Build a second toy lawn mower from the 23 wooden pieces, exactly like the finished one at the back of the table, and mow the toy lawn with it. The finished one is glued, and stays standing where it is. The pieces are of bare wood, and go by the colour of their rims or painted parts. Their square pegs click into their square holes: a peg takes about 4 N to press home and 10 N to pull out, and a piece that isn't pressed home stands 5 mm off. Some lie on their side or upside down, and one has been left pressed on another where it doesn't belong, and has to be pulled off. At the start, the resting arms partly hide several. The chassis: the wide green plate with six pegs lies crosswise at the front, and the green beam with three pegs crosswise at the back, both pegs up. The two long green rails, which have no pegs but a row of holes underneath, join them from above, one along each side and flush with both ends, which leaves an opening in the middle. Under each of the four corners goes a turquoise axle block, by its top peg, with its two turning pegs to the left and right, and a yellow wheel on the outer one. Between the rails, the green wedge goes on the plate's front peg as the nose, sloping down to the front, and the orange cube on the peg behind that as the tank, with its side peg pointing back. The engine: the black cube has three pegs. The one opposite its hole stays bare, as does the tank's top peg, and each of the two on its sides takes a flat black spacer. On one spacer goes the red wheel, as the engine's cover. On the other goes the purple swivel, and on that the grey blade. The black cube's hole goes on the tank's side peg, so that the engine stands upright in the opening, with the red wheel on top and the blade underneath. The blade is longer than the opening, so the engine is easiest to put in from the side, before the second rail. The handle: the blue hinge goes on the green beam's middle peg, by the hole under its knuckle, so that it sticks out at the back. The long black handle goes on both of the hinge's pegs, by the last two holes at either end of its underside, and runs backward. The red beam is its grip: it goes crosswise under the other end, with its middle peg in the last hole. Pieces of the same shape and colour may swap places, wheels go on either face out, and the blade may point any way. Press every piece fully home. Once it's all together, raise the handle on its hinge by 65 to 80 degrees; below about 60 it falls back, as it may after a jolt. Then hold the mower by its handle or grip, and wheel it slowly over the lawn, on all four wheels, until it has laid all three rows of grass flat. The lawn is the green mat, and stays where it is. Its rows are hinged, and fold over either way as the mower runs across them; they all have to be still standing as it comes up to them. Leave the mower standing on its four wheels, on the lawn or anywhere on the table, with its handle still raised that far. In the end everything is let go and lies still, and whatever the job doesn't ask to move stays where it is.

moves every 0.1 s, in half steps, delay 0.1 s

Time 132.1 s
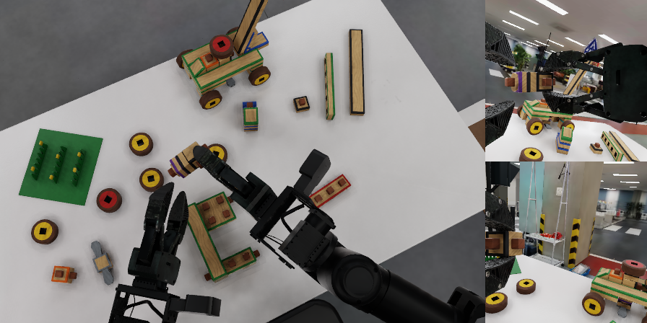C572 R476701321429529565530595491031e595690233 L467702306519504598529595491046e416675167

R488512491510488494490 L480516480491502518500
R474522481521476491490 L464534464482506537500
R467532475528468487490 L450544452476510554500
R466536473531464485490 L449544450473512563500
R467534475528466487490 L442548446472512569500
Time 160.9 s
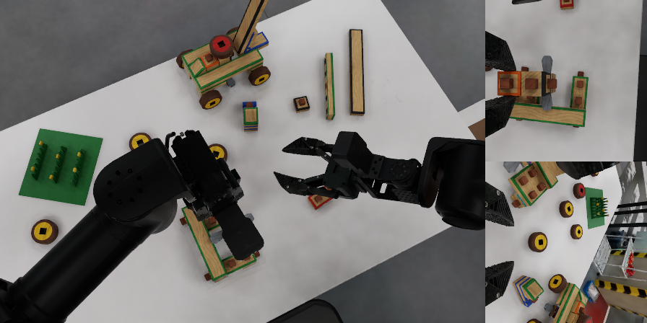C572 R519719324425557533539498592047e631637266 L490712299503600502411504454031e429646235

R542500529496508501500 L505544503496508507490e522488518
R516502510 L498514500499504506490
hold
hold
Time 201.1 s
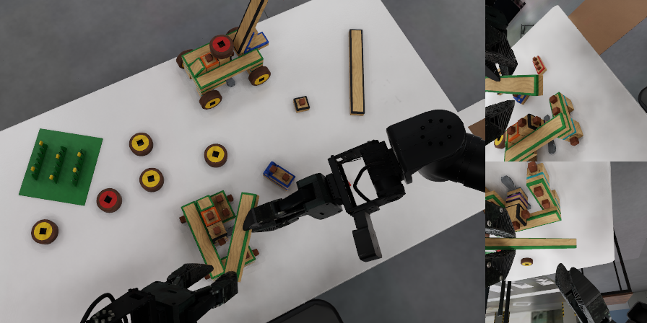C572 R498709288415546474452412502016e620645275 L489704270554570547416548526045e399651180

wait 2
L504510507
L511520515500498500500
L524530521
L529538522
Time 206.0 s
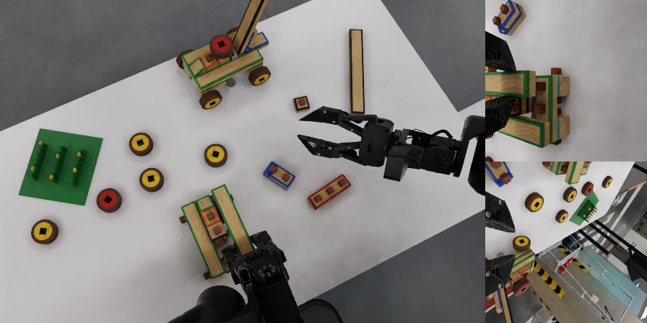C572 R525711338409528532508438578031e626643269 L496727285479586546409500459031e436678212

hold
hold
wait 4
L500508500499498498490
L498516501
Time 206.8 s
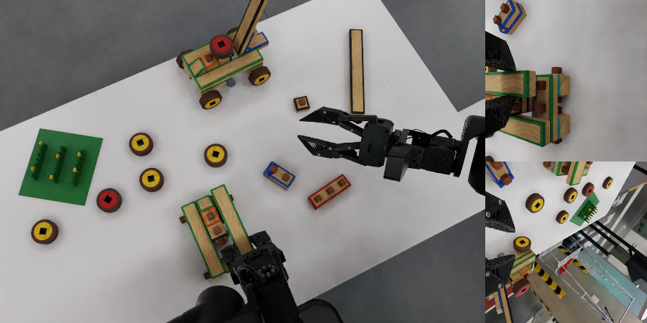C572 R525711338409528531508438578031e626643269 L496727285479586546409500459031e436678212

L496520499
L495518497
L497512497e491494502
L498506500e492492506
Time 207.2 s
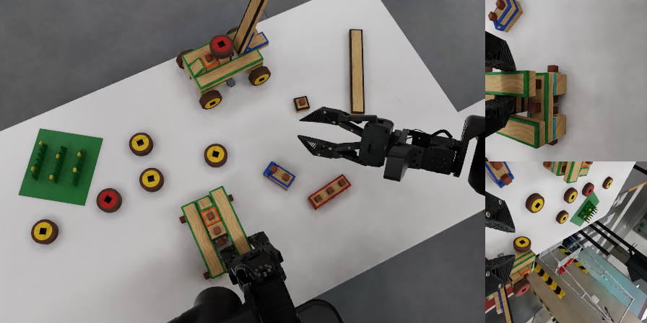C572 R525711338409528531508438578031e626643269 L495730284480587545409501458031e435678211

hold
hold
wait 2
L500504500
L500506500
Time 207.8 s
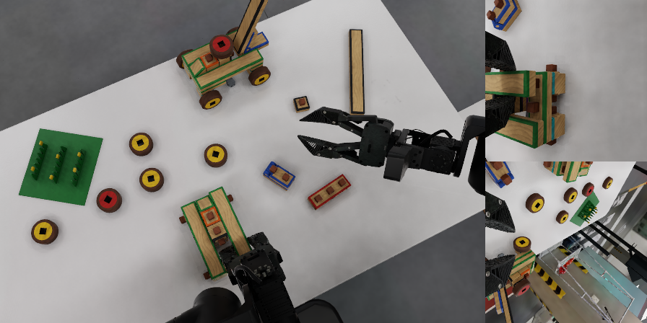C572 R525711338409528531508438578031e626643269 L495730285480587545409501458031e435678212

L500506498
L500506498
L500508498
L500508500e496490509
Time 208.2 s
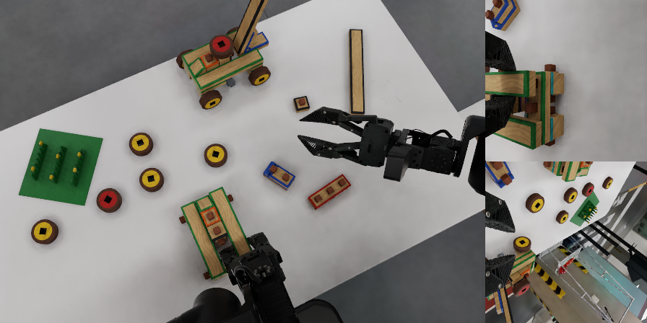C572 R525711338409528531508438578031e626643269 L495731285480587545409501458031e435677212

L500508500e493490511
L500506500
hold
hold
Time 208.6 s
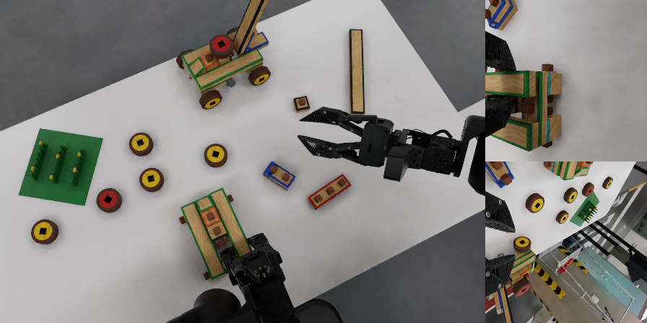C572 R525711338409528531508438578031e626643269 L495732284480587545409501458031e434677213

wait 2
L500502500500500500515
L500500500500500500515
L500500500500500500513
L500498500500500500506
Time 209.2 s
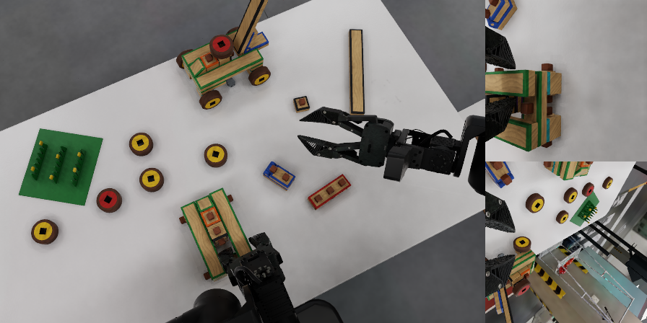C572 R525711338409528531508438578031e626643269 L495733284480587545409501458043e434676213

L503490495
L504480491e493488511
L511462482e492484514
L510448476
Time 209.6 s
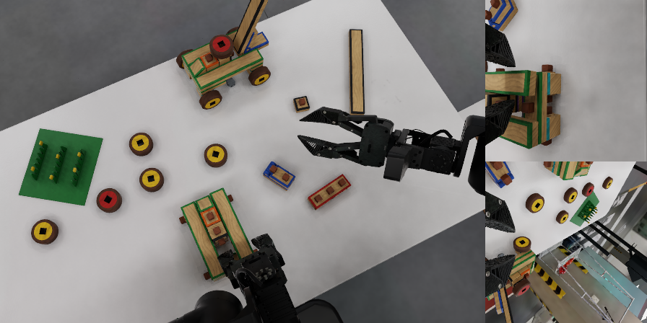C572 R525711338409528531508438578031e626643269 L496729282479587545409500457044e434676214

L510466484
L505488497
hold
hold
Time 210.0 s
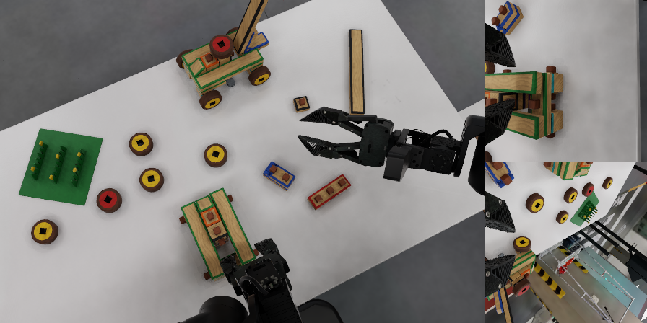C572 R525711338409528531508438578031e627642269 L497725280480587545409500458044e432675214

R477506469492492483469 L479496495498486485500
R454514439486484467469 L459496490495474472500
R428496411480474456477 L441496487494462459500
R419492399477468446494 L440496485492456452500
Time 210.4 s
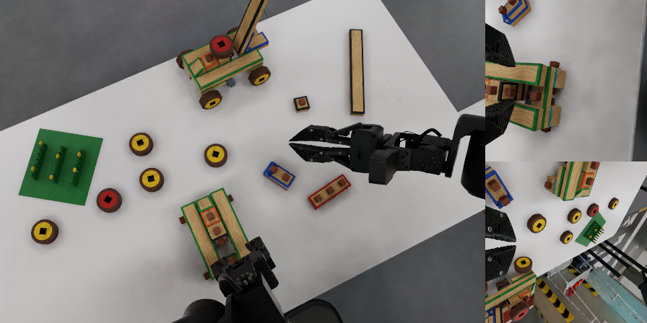C572 R519717327416552518486448584000e626639271 L491725279489591540418515444044e426674207

R405480389477464445500 L432494483491450448500e437490416
R397480385475464444500 L430494484492448444500e439484410
R395494388477464446500 L425492485492446444500
R395508395478466449500 L423492484490446444500
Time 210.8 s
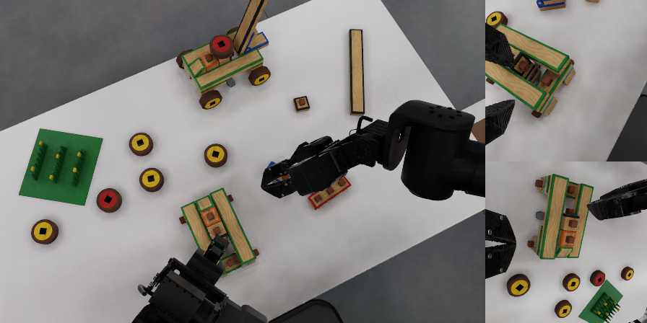C572 R504718305446583487449480583000e614642279 L478724275513593533455536418044e415672189

R424538425483474463500e359556557 L425492485490446444500
R449560456488480474500e394544528 L421494486489446446500
R484550483491492485500 L422494484489446446500
R492516492 L417496485489444448500
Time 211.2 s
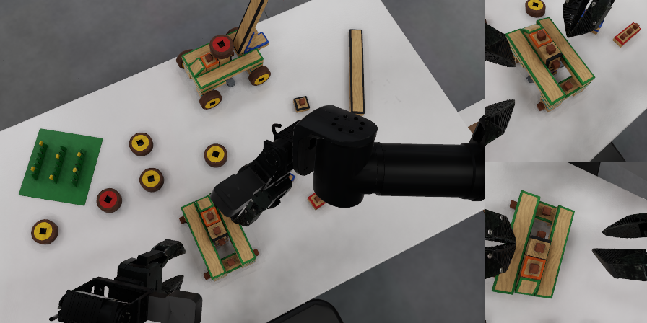C572 R493727293468591472435500576000e594650288 L465722272539585536504538407044e409667170

R499498504 L417498485489444448500
L418498483489446446500
L420500483491450448500
L422502484490452452500
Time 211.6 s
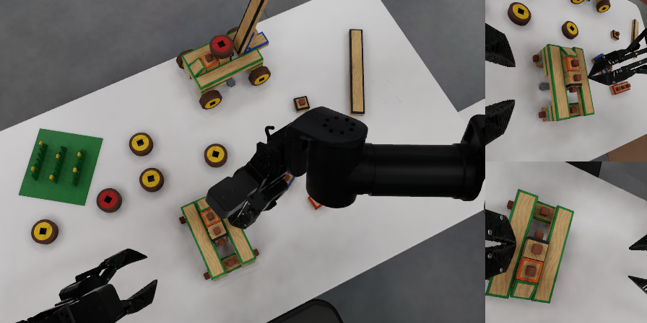C572 R493727294468591472435500576000e592651289 L450720270555568548550520416044e409663155

L432502484490458458500
L438502486492464465500
L465502491497480481500
L485504496499492496500
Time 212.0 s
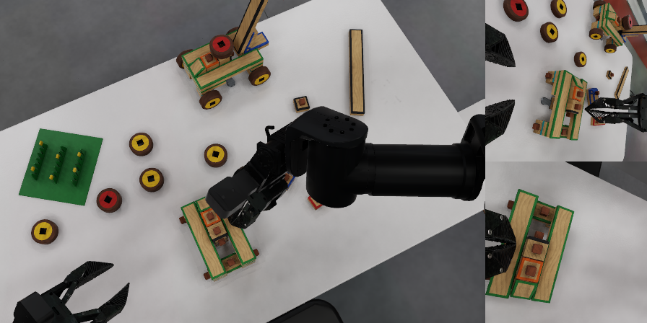C572 R493727294468591472435500576000e592651289 L439721267557558558571501429044e411663147

hold
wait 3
R500504500
R500510500
R500514498
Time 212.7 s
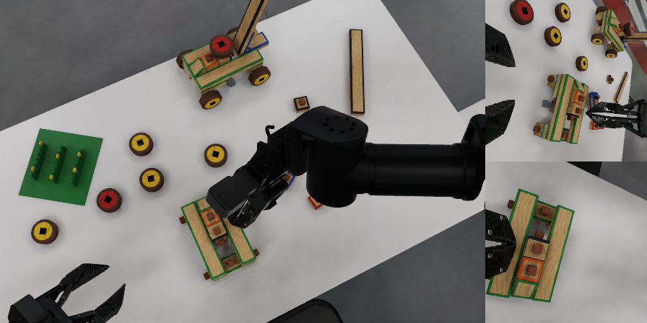C572 R493727295468591473435500576000e592651288 L439721267557558559571501430044e412663147

R501516496
R499514496
R499512498
R501510496
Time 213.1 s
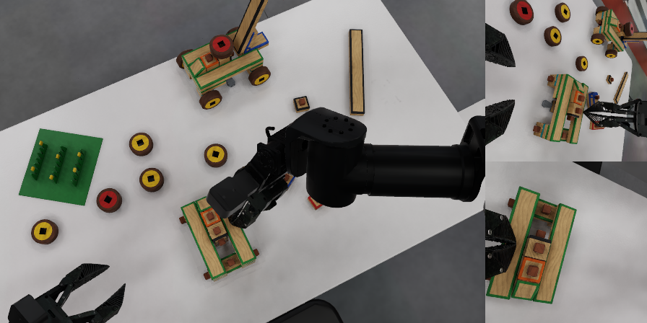C572 R493729294468591472435500576000e592652288 L439721267557558559571501430044e412663147

R505512495
R505514495
R508516494
R506518493
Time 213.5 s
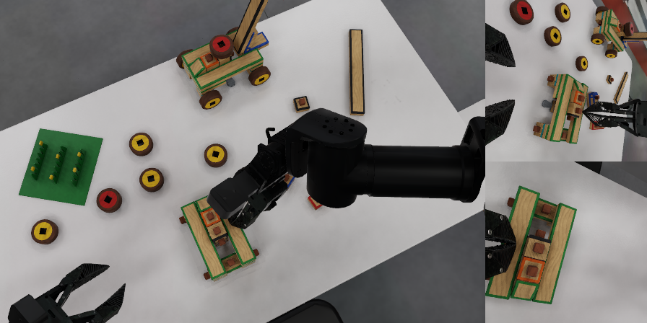C572 R493730294467590473435499576000e593652288 L439721267557558559571501430044e412663147

R506520493
R508520494
R510522492
R510524492
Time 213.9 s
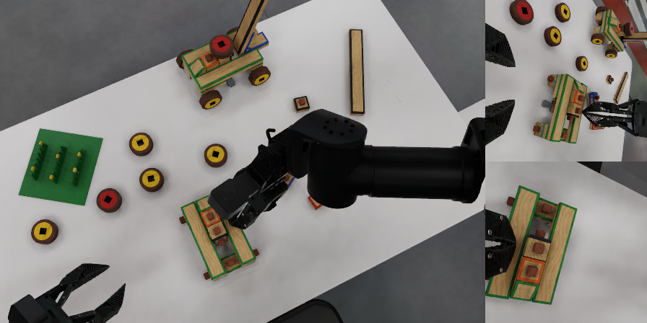C572 R493731294466590473435498576000e593652288 L439721267557558559571501430044e412663147

R500500500500500500500
R500500500
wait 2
R504472501506492500540
R505440503515484500540
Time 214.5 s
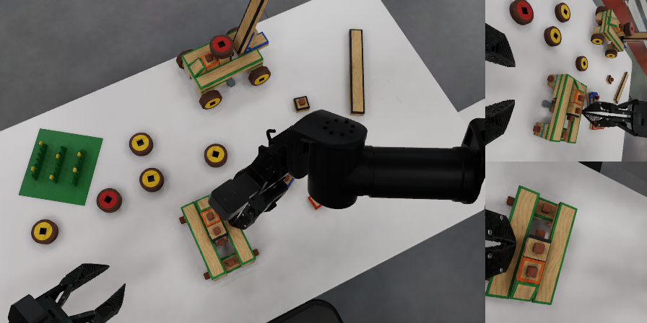C572 R494730294467591473433498575005e594650288 L439721267557558559571501430044e412663147

R513410516531468502540
R523400522543454503524
R534408529550446505512
R541420535553442503505
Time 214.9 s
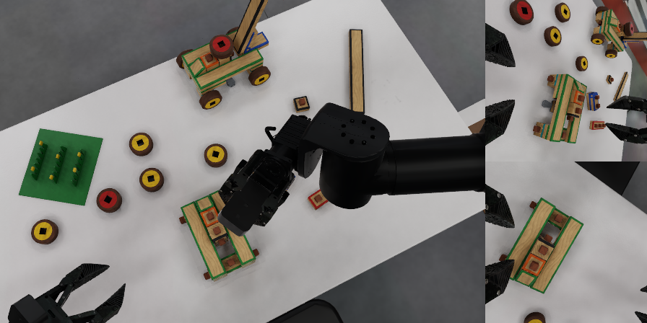C572 R497711298471595490415479548046e599641290 L439721267557558559571501430044e412663147

R547444535551442501500
R546460537551444501500
R548486537551444503500
R546500537551444503500
